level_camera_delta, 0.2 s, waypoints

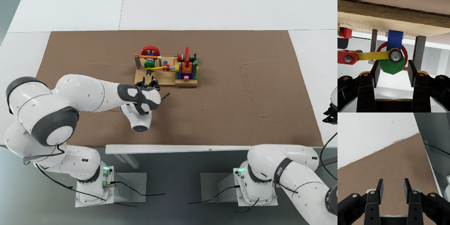R 716 905 388, 2 100 0, -42 1 -91, 38. L -131 961 651, 3 27 96, -99 13 0, 46. Camera 1049, -2 91 42, 100 2 0

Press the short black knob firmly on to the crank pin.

R500500500500500500501 L501500499500500500499
